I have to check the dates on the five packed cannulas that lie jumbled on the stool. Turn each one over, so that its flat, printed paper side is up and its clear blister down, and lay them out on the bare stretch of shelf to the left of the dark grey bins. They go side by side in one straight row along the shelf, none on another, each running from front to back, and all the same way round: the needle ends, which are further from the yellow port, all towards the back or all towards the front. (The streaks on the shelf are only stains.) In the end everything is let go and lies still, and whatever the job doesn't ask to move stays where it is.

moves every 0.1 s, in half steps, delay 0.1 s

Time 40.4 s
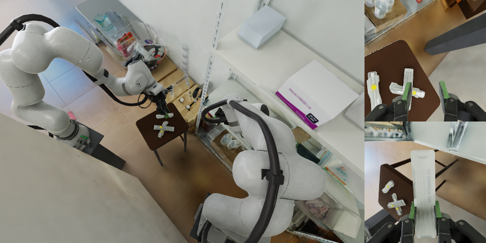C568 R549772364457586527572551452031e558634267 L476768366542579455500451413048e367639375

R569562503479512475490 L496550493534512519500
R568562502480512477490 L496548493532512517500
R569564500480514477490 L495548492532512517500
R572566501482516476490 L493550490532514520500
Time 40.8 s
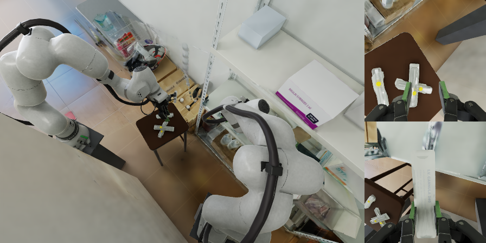C568 R561777365472593522575536445031e559636271 L476774364532588465499464407048e373640370

R569566500482516476490 L493548493531512518500
R572568501482518476490 L493548493531512518500
R575572502481520474490 L492552491529512519500
R574570500482520476490 L490552492527512520500
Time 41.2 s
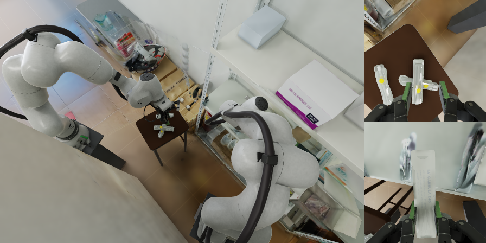C568 R573782367487597519575522437031e559639275 L476779362521595477497477403048e378641364

R570572502485518476490 L490554492526512521500
R565570501486518478490 L488554493523512521500
R558568498485516481490 L491556497520512520500
R550564496487514484490 L490554499516510518500
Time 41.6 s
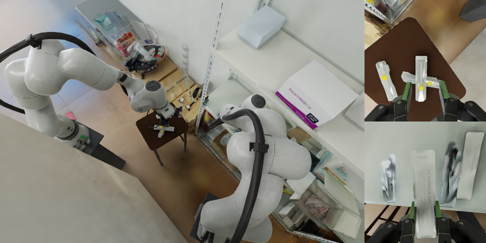C568 R583786368499599516571512431031e558642281 L476782360513598487495488401048e381641358

R542558495487512487490 L491552501513510516500
R535554492489508490490 L492550503511508514500
R528552492488506493490 L491548504511508514500
R524550489490504495490 L491544504511508514500
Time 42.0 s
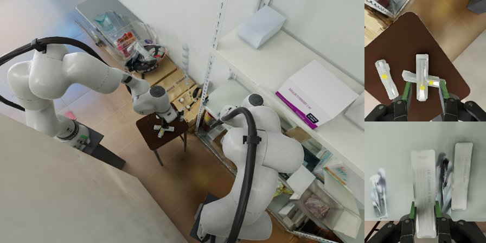C568 R589791370507599514567505426030e556646286 L475785359507600494493494400048e385643355

R522548486490504495490 L491542504509510513500
R522548486490504495490 L492542503509510513500
R521548484490504495490 L491542504509508513500
R516546485491502497490 L491542504509508511500
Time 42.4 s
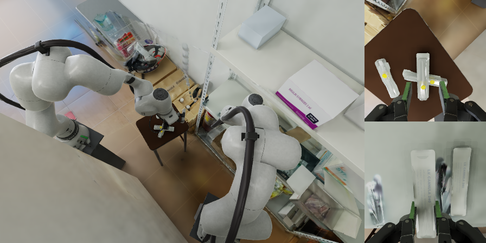C568 R591793371509599513566504425030e556648288 L475787359502600497492497400048e387644354

R514540484491502497490 L491538504508508509500
R511536481491502497490 L491536504505508508500
R510534479491502497490 L490534507504508507500
R509532480492502498490 L490534507503506505500
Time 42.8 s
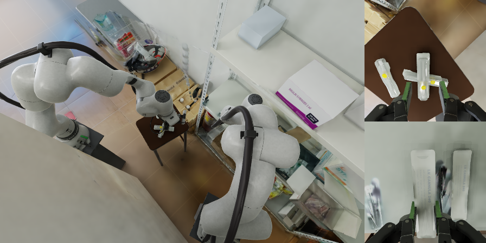C568 R592795372510599513566503425030e556650290 L475788359500600499492499400048e388645353

R508532478492500498490 L492530505503506505500
R507528481492500498490 L496522500
R504520488494500499490 L502510499
R501510494
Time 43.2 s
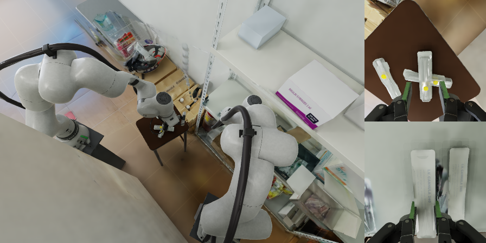C568 R593798370511599510566501425030e555651291 L474792360497600500489500401048e390647354

L502496499
R500496500 L498494501
R499494498 L498496501
R499496498 L496496500
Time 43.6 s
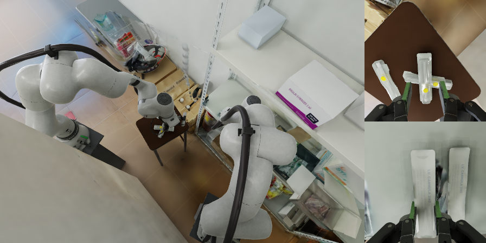C568 R593799370511599510566500425030e555652292 L474793360498600500489500401048e391648354

R498496497 L497496499
R498496497 L497496499
R498496497 L497496499
R498496497 L497496499
R498496497 L497496499
R498496497 L497496499
R499496498 L497496499
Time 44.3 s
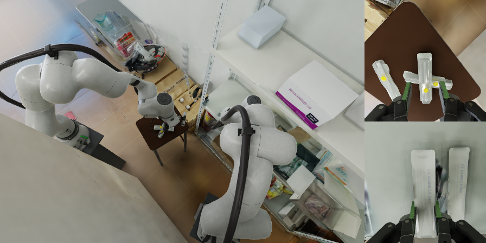C568 R593799369511599509566500425030e555652292 L474792360498600500489500401048e391648354

R499496498 L496498500
L494498499
L494500499
L494500499
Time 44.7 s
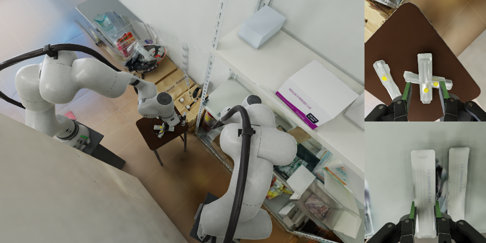C568 R593799370511599509566500425030e555652292 L475792360498600500489500401048e390647354

L494500499
L496500500
hold
hold
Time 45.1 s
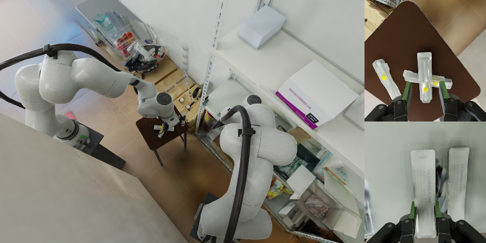C568 R593799370511599509566500425030e555651292 L474792360498600500489500401048e390647354

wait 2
R500510496 L498528501
R499520498 L494558502498500497500
R500528500 L495582503
R499534503 L500602504498500494500
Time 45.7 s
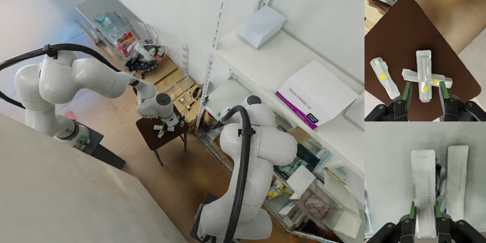C568 R593799368510599508566499425030e555652292 L472794360497600500489500401048e391648354

R500534507 L507592503
R502532511 L513576501
R503526515 L517550501
R505520518 L523530502
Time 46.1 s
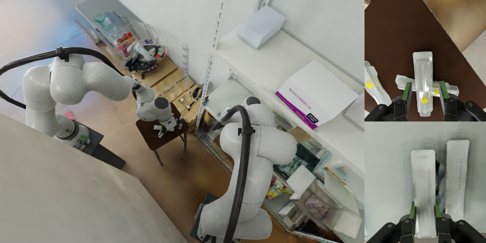C568 R592802367510599507566499425030e555652293 L470804360498600499489499401048e395652355

R503516519 L525518505
R503514519 L527514504
R503514519 L521514503
R503514519 L513514501
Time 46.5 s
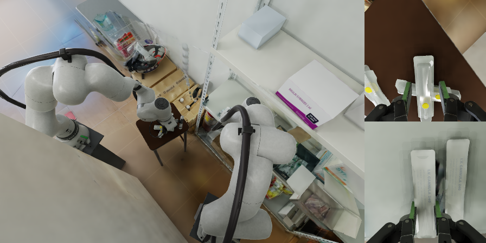C568 R593802367510599507566499424030e556653293 L471806360499600500489499401048e397654356

R502514518504500500514 L507512500502500499460
R503512515502500499513 L503506501500500500460
R502508511500500500513 L500500500500500500460
R503502508500500500507 L499496498500500500466
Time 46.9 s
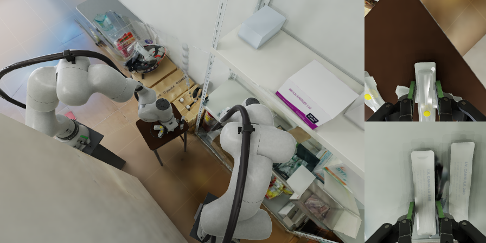C568 R593804368511599509566500424040e556654294 L473809360500600500489500401032e398656356

R500500504 L497496499500500500470
L497496499500500500470
R498486497 L497496499500500500470
R498476497 L497496499
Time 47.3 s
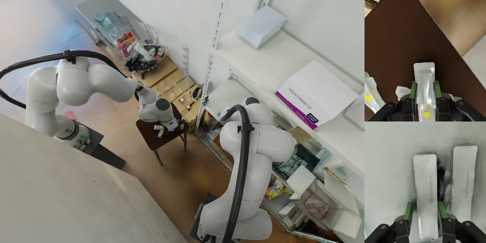C568 R593804370511599509565500424044e556655295 L473808360500600500489500401030e398656356

R490448492 L497490499
R482420488 L497486499
R480422484 L497484499
R459420469498496511500 L497472499497498499490
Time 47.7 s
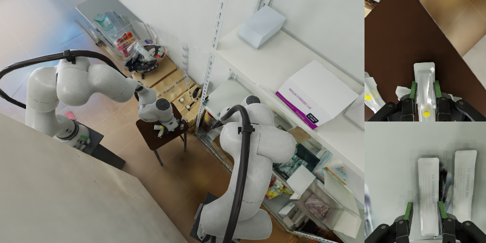C568 R593800372511599511565501424044e556653293 L473808360500600500489500401030e398656356

R439424456499492517500 L496460500492496498490
R435436451499490520500 L493456500489496498490
R423440447503488527500 L490446499480492494490
R415444445503486531500 L483438499470488493490
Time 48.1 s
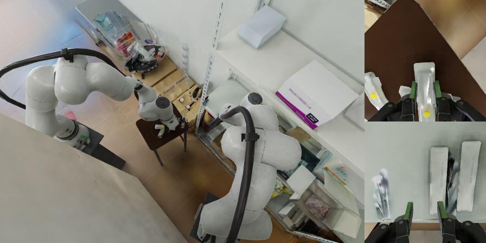C568 R586792372504599513567507426044e556647287 L475805361503600498491498400030e396655357

R423452447504488528500 L478442500470490493490
R420456447505488530500 L476436504467488493490
R414458448506488532500 L478434502466486491490
R421462451507488529500 L477440498469488492490
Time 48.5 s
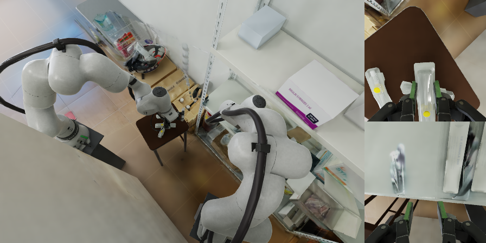C568 R574787369488598517568521430044e559642280 L476798362508598485499485401030e391651365

R417462453508488528500 L478438500467488490490
R413460454510488530500 L478436500466486491490
R421464456508490528500 L480440499469488492490
R420462457508490528500 L483438504467486490490
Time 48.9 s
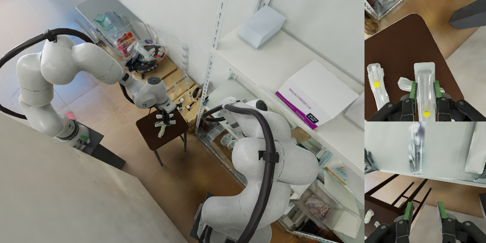C568 R562783366472593522567536434044e560639276 L476791363516594471506470405030e384649372

R416460459511492528500 L486434504466486488490
R425464461512492526500 L487440501469488489490
R421462463513494527505 L487438506469486489490
R417460463516494528505 L490434507468484487490
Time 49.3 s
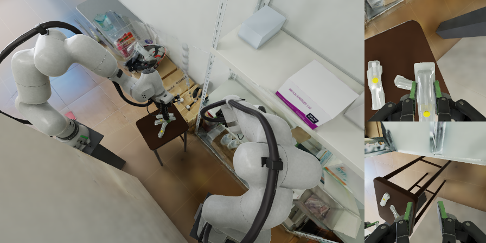C568 R549779364457586527562550439044e560637272 L476784366524588460513456411030e377647378

R428464466514496525500 L491438504471486488490
R423460466516496525500 L491436508470486486490
R419458467517498527500 L494434509469484485490
R427460468515498524500 L494438506471486485490
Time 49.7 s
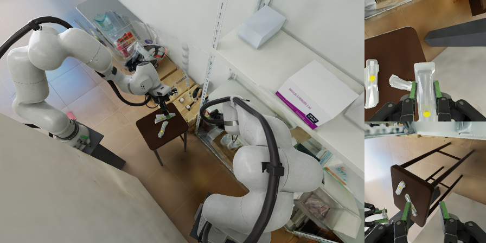C568 R537775363445577534554563444049e559636270 L477777368534580451519443420030e371646383

R427458468518498524500 L495436508470484483490
R422454472521500525500 L498434508469484482490
R432458472519500521500 L500438507472486482490
R430456473520500520505 L500436512471486481490
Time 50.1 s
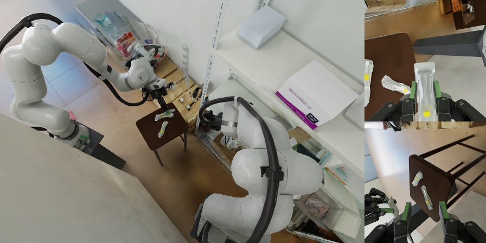C568 R525770362436564541544575451049e558635268 L477770371544571444523431431030e365646386

R427452476523502521505 L503432512467484478490
R435454477522502519500 L505436508470486479490
R431452478524502518500 L507434510470484476490
R428448480526502519500 L509432511469484475490
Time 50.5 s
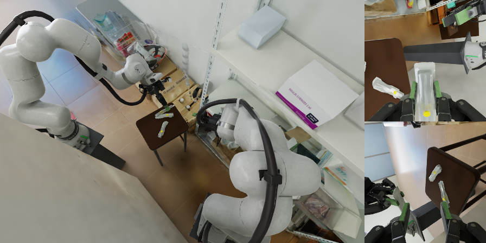C568 R514765363430551549533585459054e556634267 L477763374553560440524422443030e360645389

R435452480524502515500 L510436508472486475490
R427444483527504516500 L510428512467484471490
R418436487531504518500 L513420516462482467490
R408422490536506519500 L514410517459480462490
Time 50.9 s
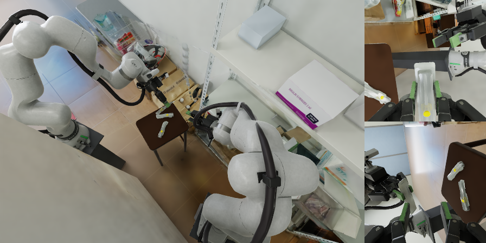C568 R503758364427536558523593471054e555633267 L478756376563547438522413456030e355646392

R406418491538506518500 L513404520460478459490
R412410497541506516500 L512400518460478457490
R420406502543506515500 L513396516459480455490
R441416500538504511500 L509406511465482456490
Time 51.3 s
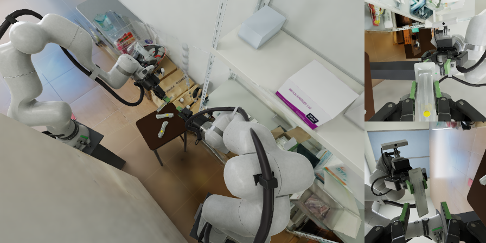C568 R489746367427515567511599490054e552633267 L479746379574525438512404476030e348649398

R457428499534504509500 L509414511470484460490
R476454492522502505500 L508434509479488468490
R489474486513500501500 L507448510488490477490
R493490481 L507458510494492483490
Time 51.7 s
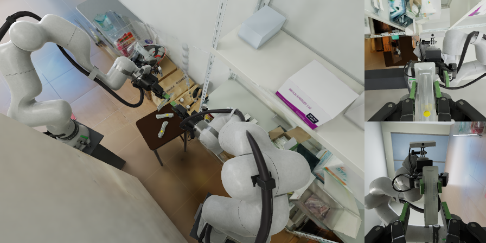C568 R483736370429500570505600505054e550633267 L479740379580507440501400490030e343653403

R494494480 L505460511497494485490
R494496480 L504462509499494487490
R494496480 L505462511499494487490
R495498482 L502470511500496488490
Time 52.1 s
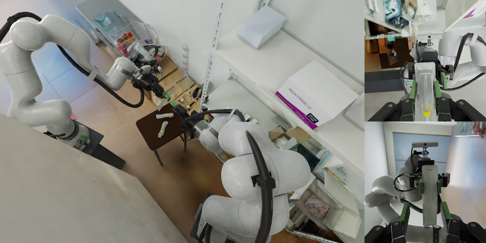C568 R483736369429499570505600507054e550633267 L480737379581503441498400492030e342655404

R497496485 L499482506500498493490
R502494492 L497494502
R502494496
R504496500
